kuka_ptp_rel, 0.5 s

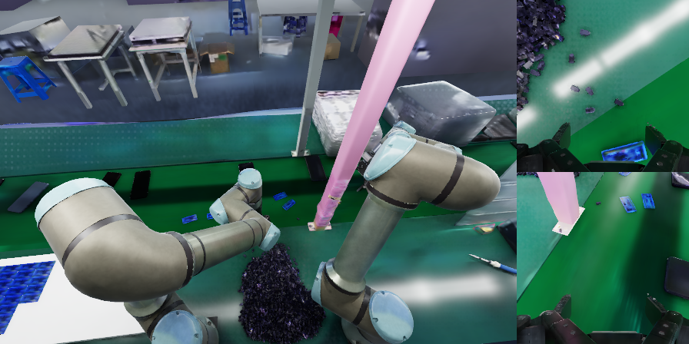R joints 54 -63 92 -91 -73 30, 530 -401 85, -18 52 -84, 94 34 0, 87. L joints 44 -83 128 -136 -90 -11, 391 63 44, 0 0 -100, 56 83 0, 87. Camera -71 65 939, 64 -4 -77, -8 -100 -2

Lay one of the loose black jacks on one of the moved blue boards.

R: GRIP(87.1)
L: PTP_REL {A1 -3.29, A2 -1.57, A3 2.70, A4 -1.17, A5 0.06, A6 -18.22}
